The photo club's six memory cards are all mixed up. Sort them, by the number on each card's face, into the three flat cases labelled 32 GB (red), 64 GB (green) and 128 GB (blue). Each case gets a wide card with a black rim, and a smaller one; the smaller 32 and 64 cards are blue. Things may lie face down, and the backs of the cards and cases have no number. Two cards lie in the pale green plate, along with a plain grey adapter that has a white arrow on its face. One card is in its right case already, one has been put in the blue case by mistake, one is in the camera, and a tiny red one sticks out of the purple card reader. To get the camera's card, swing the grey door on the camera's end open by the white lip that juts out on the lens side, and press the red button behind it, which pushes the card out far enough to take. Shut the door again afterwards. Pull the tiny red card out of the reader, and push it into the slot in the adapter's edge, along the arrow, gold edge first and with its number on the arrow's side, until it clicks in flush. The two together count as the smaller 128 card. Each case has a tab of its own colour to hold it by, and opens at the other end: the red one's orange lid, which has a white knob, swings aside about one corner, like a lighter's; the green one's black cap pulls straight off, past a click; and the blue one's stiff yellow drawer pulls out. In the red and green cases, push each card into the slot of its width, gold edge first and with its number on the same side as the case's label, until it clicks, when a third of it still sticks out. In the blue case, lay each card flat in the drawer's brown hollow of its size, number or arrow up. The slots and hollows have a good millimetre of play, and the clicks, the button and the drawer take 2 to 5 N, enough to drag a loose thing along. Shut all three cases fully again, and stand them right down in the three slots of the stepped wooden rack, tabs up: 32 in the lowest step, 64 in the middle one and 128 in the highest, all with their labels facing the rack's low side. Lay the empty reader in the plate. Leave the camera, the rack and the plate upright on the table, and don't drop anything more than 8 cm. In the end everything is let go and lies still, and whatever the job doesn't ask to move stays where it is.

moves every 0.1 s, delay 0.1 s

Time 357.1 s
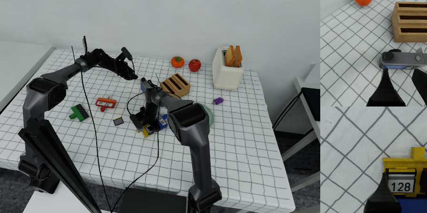C552 R490688361486599490444500583052 L472657427559574533550498414040

R502477500500500500460
R502474502501501500460
R502479505501503501462
R504484508502506502481
R505487514502511504500
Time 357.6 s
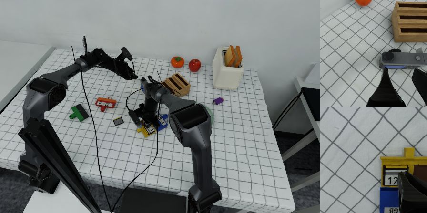C552 R490681362485598491447500585000 L472657427559574533550498414040

R506486519502516506500
R505485525502520508500
R504484528503522509500
R504485530504524510500
R504486531504525510500
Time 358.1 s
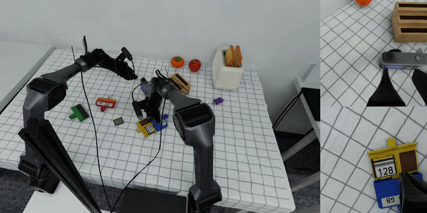C552 R492677370475597495469497595000 L472657427559574533550498414040

R504487532504525510500
R504486533504525510500
R504487533504525510500
R504489533503525510500
R505490533503525510500
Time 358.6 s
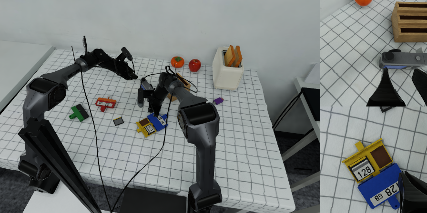C552 R492673382465593509503491600000 L472657427559574533550498414040

R506491532503525509500
R506491533503525509500
R506491533503525509500
R506491533503526510500
R507492533503526510500
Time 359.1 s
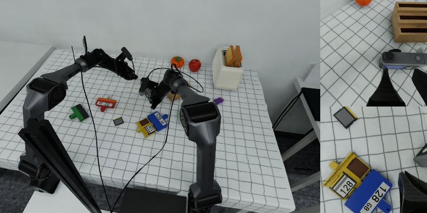C552 R493670393460589523536492593000 L472657427559574533550498414040

R507492534504526510500
R508492534504525510500
R508491534504525509500
R508492533504525509500
R507493525503518507500
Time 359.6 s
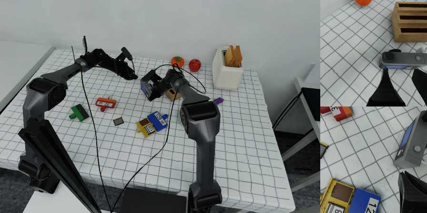C552 R495669405460583539565496576000 L472657427559574533550498414040

R507494522503516505500
R507495520503514504500
R508495520503514504500
R507496518504511503500
R506496516504510502500
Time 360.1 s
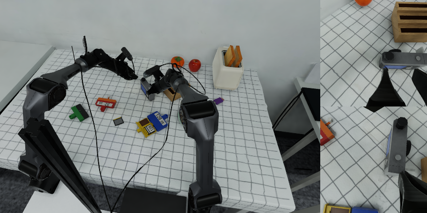C552 R496668412463580547580502560000 L472657427559574533550498414040

R505496515504509502500
R505496514503509502500
R505496514503508502500
R504496512503506501500
R503496509504504500500
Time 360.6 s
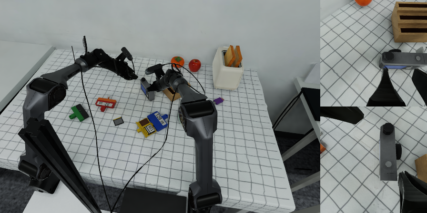C552 R497668416465578551585504552000 L472657427559574533550498414040

R503496507504503499500
R503496506503502499500
R502497504
R501497504
R501497503
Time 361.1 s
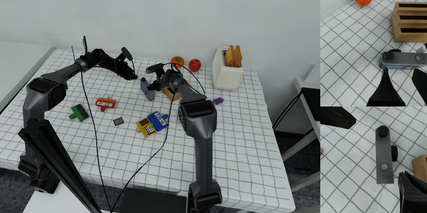C552 R498668417467578553587503550000 L472657427559574533550498414040

R501497503
R500498502
hold
hold
hold
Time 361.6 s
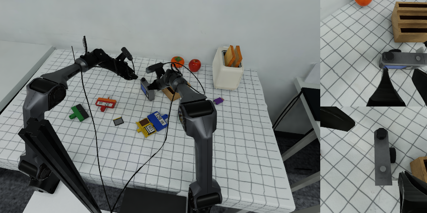C552 R498668418467577555587502549000 L472657427559574533550498414040

hold
R495502507502500500500
R490505515503500501500
R489512515
R492517511
R499516502
R504513495
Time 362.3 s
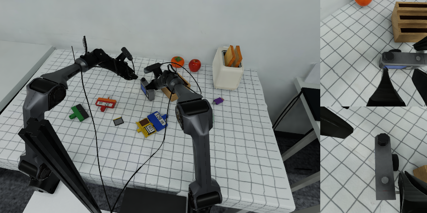C552 R495672422467576556587501550000 L472657427559574533550498414040

R507507488
R509505482
R508502480
R508502479
R506503479
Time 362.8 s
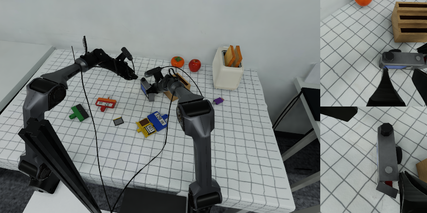C552 R497673416466575557586501550000 L472657427559574533550498414040

R504503479
R500503478 L507506505
R496503477 L513511509501500499500
R492502478 L518517513
R488502479 L521522513500500499500
